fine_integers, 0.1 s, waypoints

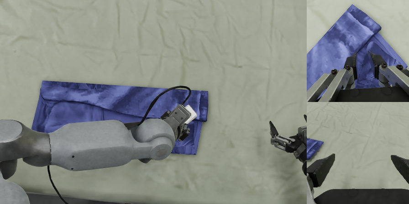R 422 -332 148, 78 22 -58, 27 -96 1, 100. L 409 -38 58, 34 -23 -91, -67 -74 -6, 20. Camera 145 28 1304, 25 2 -97, 8 -100 0
42236,-33203,14806,-26655,-3744,-13698,10040,40923,-3817,5765,27750,-10844,6282,2007

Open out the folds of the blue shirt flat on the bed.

42236,-33202,14806,-26655,-3744,-13698,10040,41599,-1068,6204,27169,-12293,6308,2484
